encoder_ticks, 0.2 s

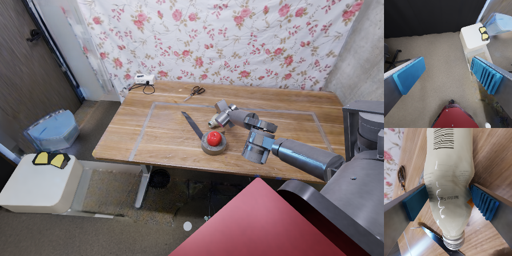R joints 147 -78 39 -5 30 -21 -74, 547 -657 50, 51 -37 -78, -83 4 -56, 64. L joints -99 -80 121 -98 23 87 -68, 476 456 158, 49 39 -78, 62 -79 -1, 73. Torso joints 365. Base. Head -38 48. Camera 44 -49 804, 53 -41 -74, -61 -79 0
3725,1158,2493,1988,2390,1814,1204,64,916,1138,3427,929,2306,3041,1274,73,365,0,0,2048,1615,2593

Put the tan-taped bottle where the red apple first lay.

3816,1086,2478,1772,2660,1866,902,41,916,1138,3427,929,2305,3041,1274,74,365,0,0,2048,1616,2594
